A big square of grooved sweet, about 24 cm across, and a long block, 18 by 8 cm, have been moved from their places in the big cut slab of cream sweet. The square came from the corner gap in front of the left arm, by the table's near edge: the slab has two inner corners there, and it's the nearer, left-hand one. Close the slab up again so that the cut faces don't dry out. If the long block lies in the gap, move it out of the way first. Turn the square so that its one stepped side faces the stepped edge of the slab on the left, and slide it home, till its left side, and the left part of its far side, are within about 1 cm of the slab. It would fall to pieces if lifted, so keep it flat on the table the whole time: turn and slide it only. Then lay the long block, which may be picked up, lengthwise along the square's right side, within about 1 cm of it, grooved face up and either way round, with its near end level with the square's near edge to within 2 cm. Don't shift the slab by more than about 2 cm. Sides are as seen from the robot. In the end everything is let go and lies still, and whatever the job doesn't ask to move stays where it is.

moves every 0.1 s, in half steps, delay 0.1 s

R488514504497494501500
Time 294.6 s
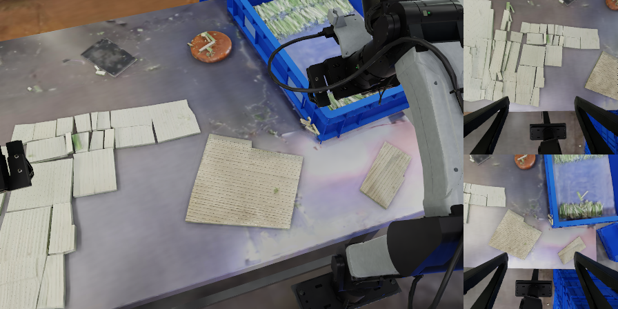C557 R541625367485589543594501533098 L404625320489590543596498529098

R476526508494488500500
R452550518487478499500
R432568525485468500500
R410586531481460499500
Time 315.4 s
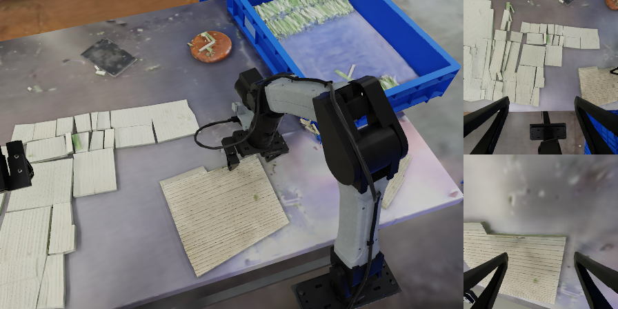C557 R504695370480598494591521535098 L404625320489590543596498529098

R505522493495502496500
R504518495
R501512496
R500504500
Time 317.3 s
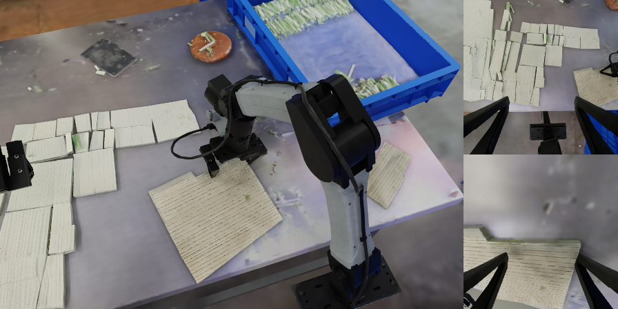C557 R491697367486599490587517547098 L404625320489590543596498529098

R449494482495478507500
R456494481495480507500
R462494483495482507500
R462494483495482507500
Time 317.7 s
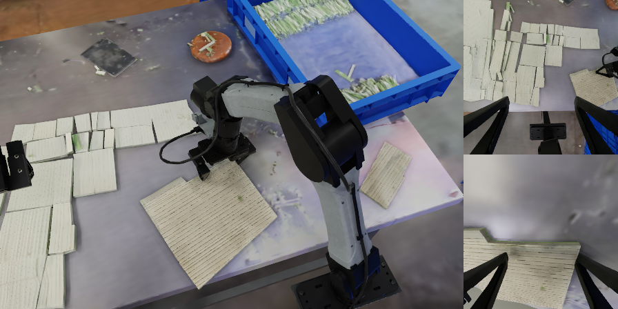C557 R486697366487599489583517553098 L404625320489590543596498529098

R462494483495484507500
R468494483495486507500
R468496483495486507500
R468496483495486507500
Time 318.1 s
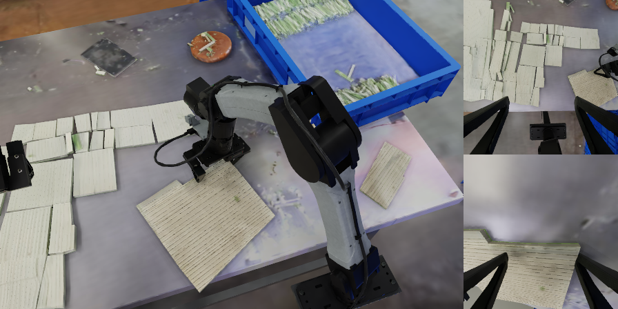C557 R484697366487599489580517557098 L404625320489590543596498529098

R464494482495486507500
R468494483495488507500
R474496485496490505500
R479496488496492505500
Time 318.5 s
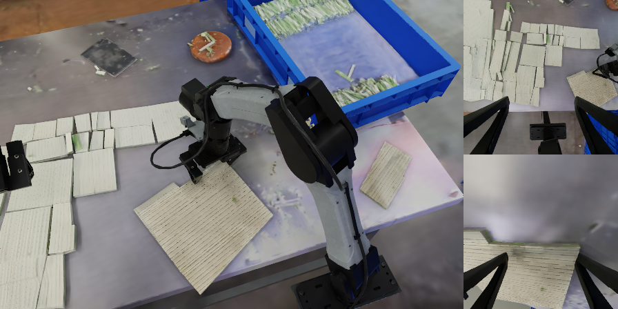C557 R482697365487599488579517559098 L404625320489590543596498529098

R481496488496492505500
R481496488496492505500
R481496488496492505500
R483496489496494505500
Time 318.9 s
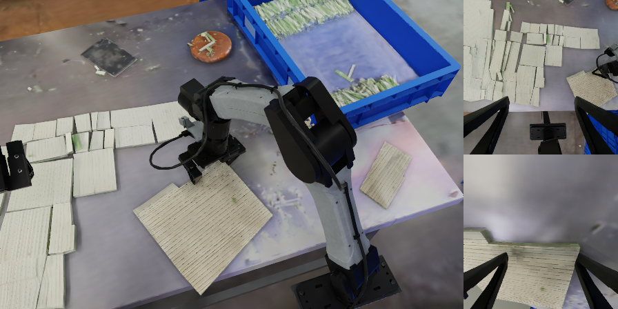C557 R480697364487598488577518561098 L404625320489590543596498529098

R488496491496496505500
R495496496
hold
hold
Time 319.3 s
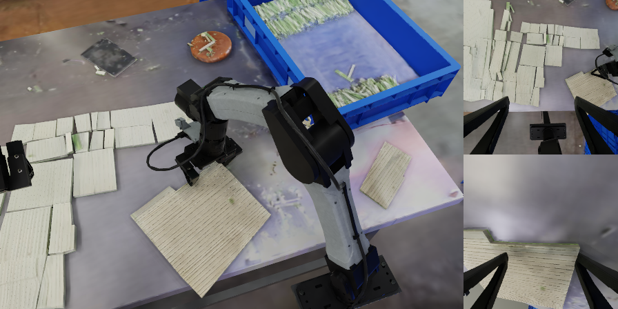C557 R479697364486598486576520562098 L404625320489590543596498529098

hold
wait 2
R498500499501498498500
R493500495501496498500
R484500492500490500500
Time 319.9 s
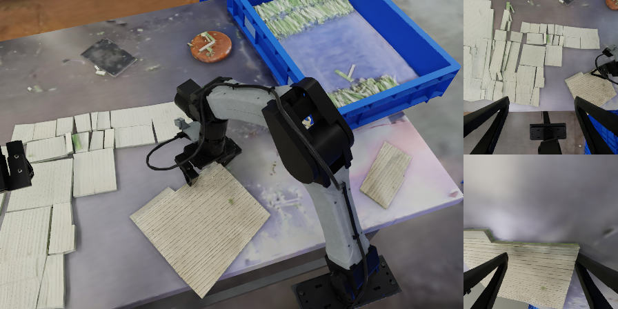C557 R479697363486598485576521562098 L404625320489590543596498529098

R475500486502484501500
R467500481502478501500
R462500477503474499500
R461500474501474498500
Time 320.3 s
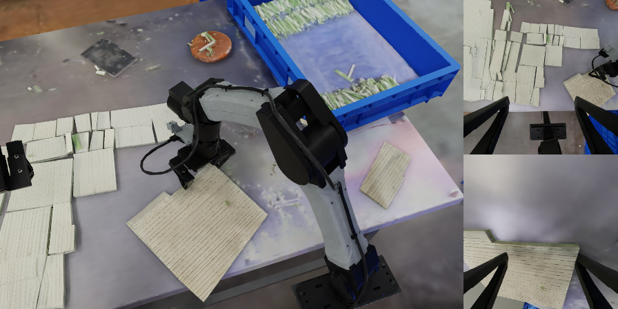C557 R473697360487598484568521570098 L404625320489590543596498529098

R462500472501474498500
R466500472501476498500
R467500470501476498500
R467500468501476498500
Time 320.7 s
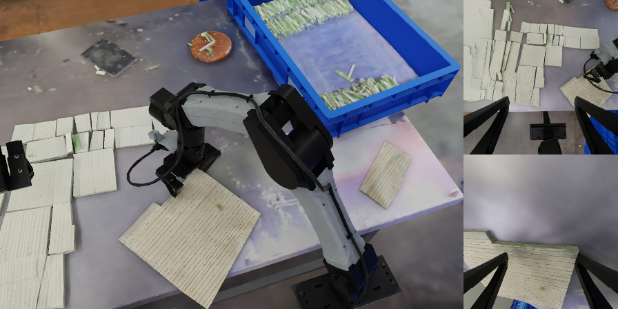C557 R467697356489598482560521577098 L404625320489590543596498529098

R468502466501476498500
R469502464501476498500
R471500465503476499500
R471500465503476499500
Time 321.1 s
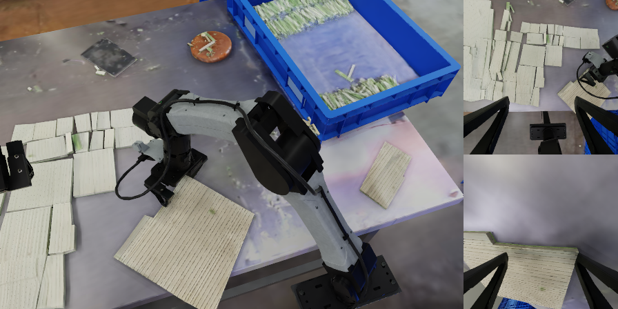C557 R461697351491598481550521584098 L404625320489590543596498529098

R473500464503476499500
R475502466501476498500
R478502468501478498500
R485502473501484498500
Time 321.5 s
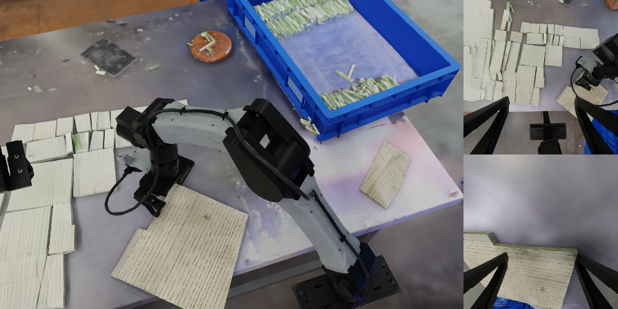C557 R456697345493598480539521590098 L404625320489590543596498529098

R491502473501492498500
R501498492
R508496512
R513488522
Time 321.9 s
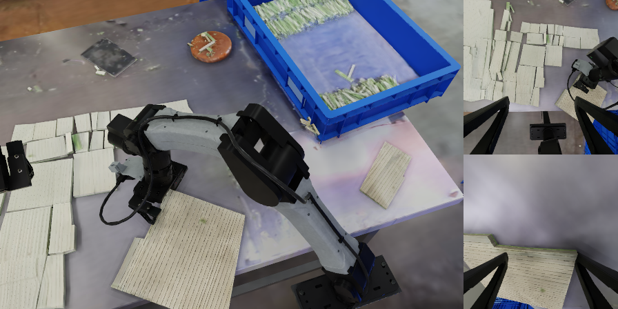C557 R454697342494598479535521591098 L404625320489590543596498529098

R514480525
R514468525
R514460520
R513470516
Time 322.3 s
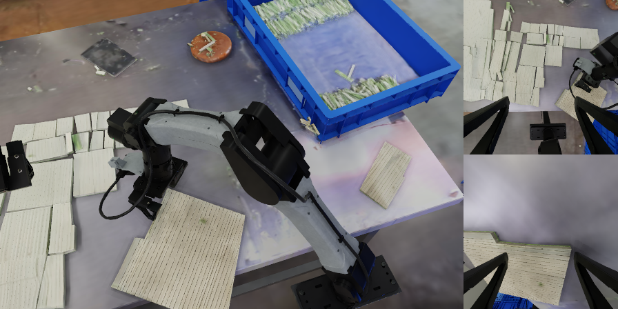C557 R454693344493598479535522591098 L404625320489590543596498529098

R513482511
R513490510
R511492511
R508492512
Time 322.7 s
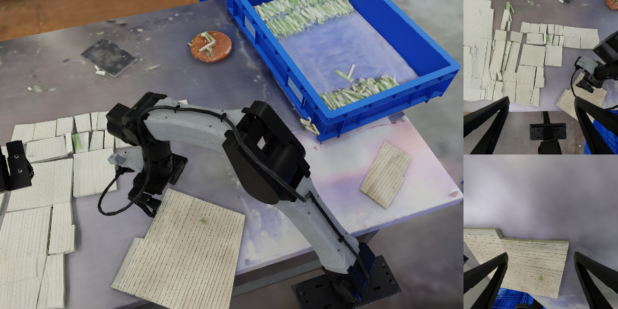C557 R455691344495597478535522591098 L404625320489590543596498529098

R506492513
R506492513
R505492510
R502492507
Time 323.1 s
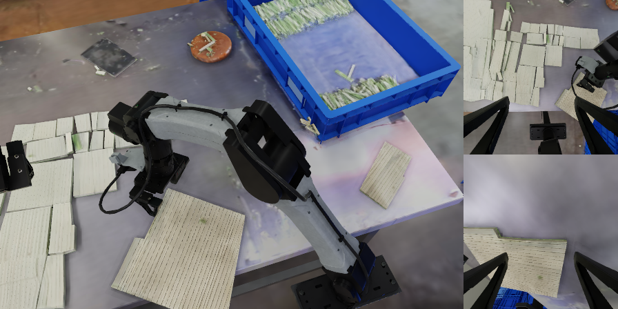C557 R456691345495597478536522591098 L404625320489590543596498529098

R500492504
R500494504
R500494504
R499492502
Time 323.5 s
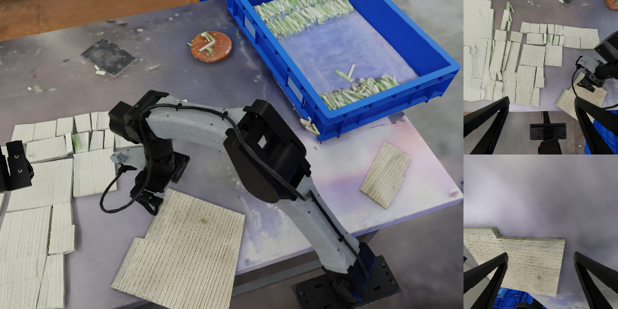C557 R456692345495598479536521591098 L404625320489590543596498529098

R499492502
R497492501
R497492501
R498494499
R498494499
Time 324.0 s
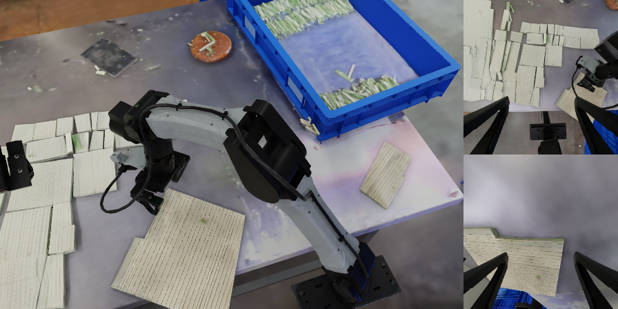C557 R456691346495598479536521591098 L404625320489590543596498529098

R498496499
hold
hold
hold
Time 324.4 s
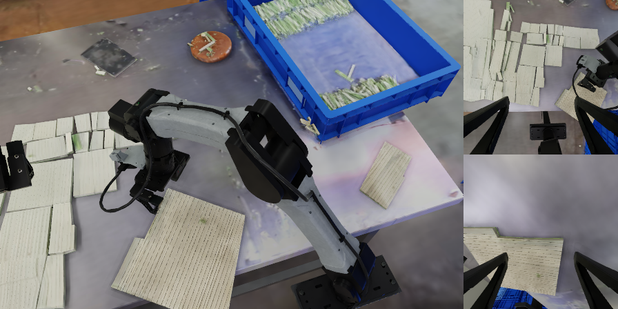C557 R456690346494598480536521591098 L404625320489590543596498529098

hold
R501498498500510500500
R503496497500522500500
R518490488500544500500
R532490478498562499500
R560492461498582499500
R575496450501598503500
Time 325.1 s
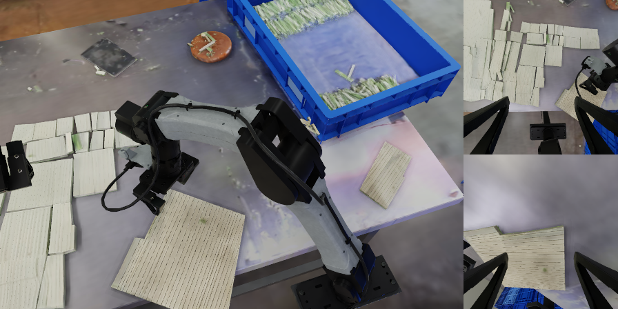C557 R462688342491598482556520580098 L404625320489590543596498529098

R594506440501608503500
R596510441505612504500
R586518446505614504500
R581526448505616504500
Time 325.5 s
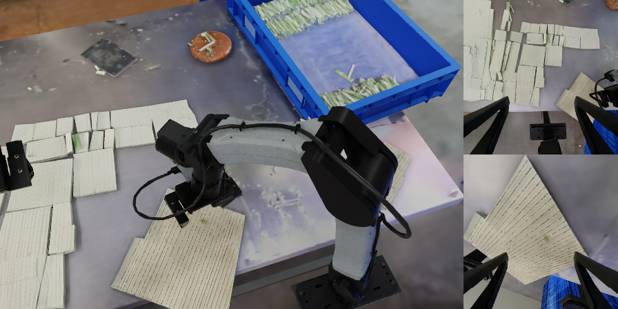C557 R485687328484598489591519536098 L404625320489590543596498529098

R557528464505608504500
R538530479503598503500
R513526499503580503500
R505524504504566501500
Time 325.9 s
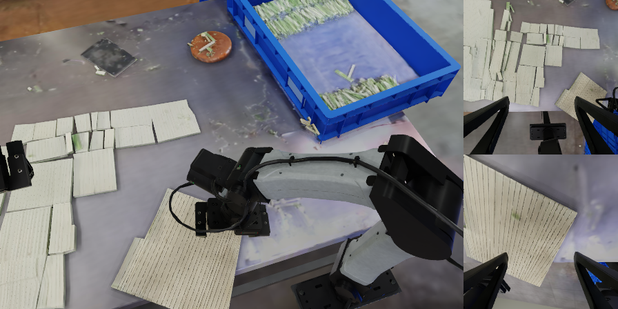C557 R492690323481598498598519495098 L404625320489590543596498529098

R499520508503544499500
R500516506503526499500
R502514505503516499500
R505516504503510497500
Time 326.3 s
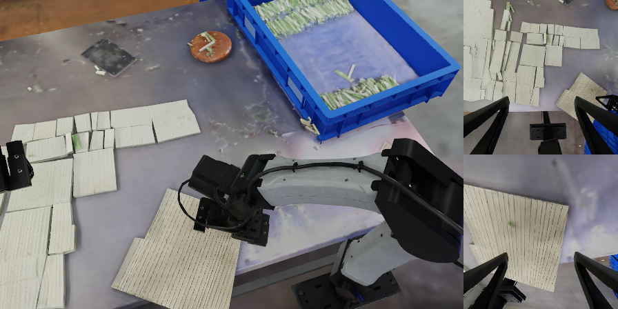C557 R491690323479598501596520483098 L404625320489590543596498529098

R506516502503506497500
R508516501
R506512500
R502508501
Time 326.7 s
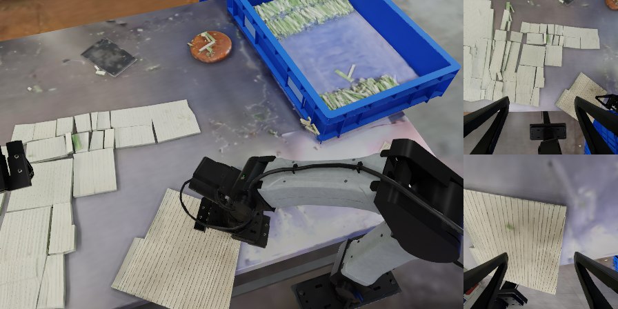C557 R492691323480598503596520480098 L404625320489590543596498529098

R499504502
R500504500
R503504499
R503504499
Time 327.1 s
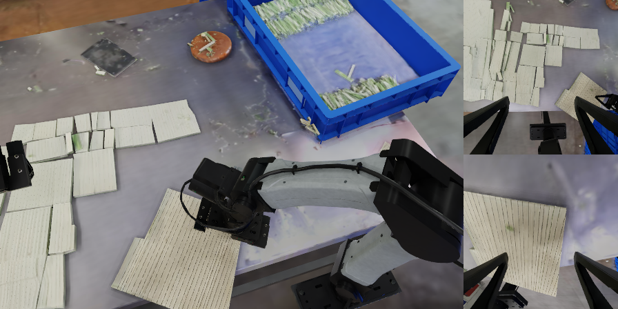C557 R492691324480598504596520480098 L404625320489590543596498529098

R503504499
R503504499
R503504499
R503504499
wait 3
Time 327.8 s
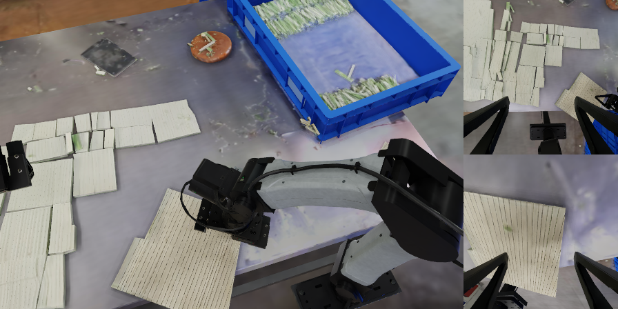C557 R492692323481598503596520480098 L404625320489590543596498529098

hold
R501510498
R501520498
R501526498
R496522499
R491514501
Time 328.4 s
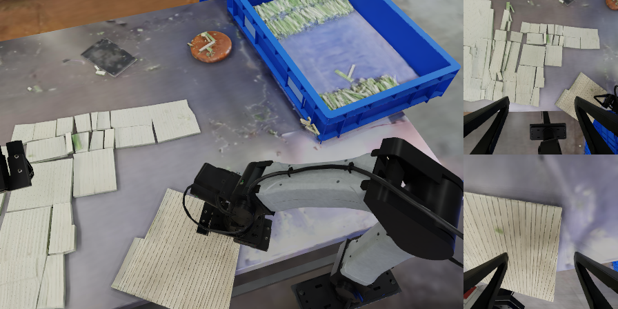C557 R494696323483598502596518480098 L404625320489590543596498529098

R489508502
R486504503
R484500502
R475498503
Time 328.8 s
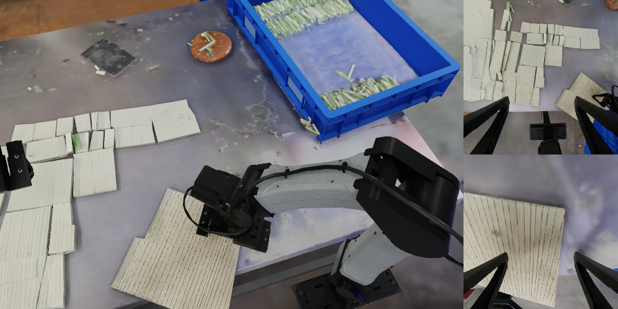C557 R493697323482598503596518480098 L404625320489590543596498529098

R466496506
R451496511500496504500
R440494517500492506500
R432494521501488509500
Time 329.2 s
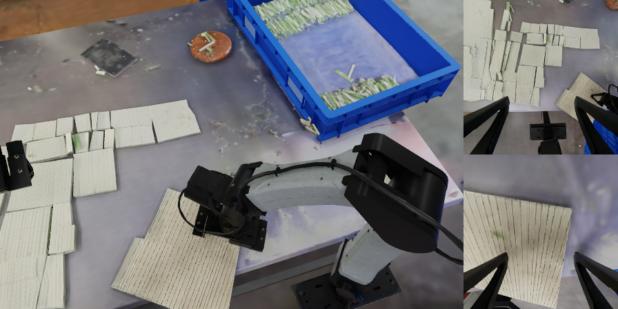C557 R490698324485599502597515481098 L404625320489590543596498529098

R427492523501482509500
R425492522500478511500
R421492521502478511500
R419490520501476513500
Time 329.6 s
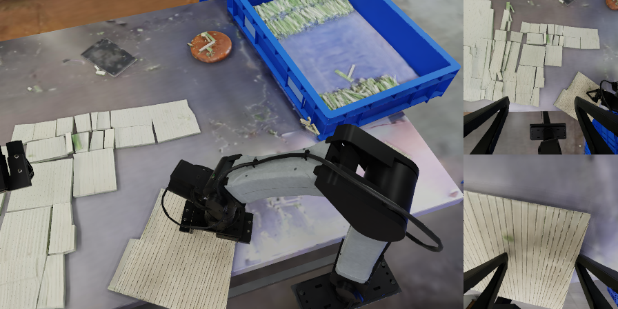C557 R482698327487599501599513489098 L404625320489590543596498529098

R419490520501476513500
R418490517501476513500
R422490512499478513500
R434492509499482513500
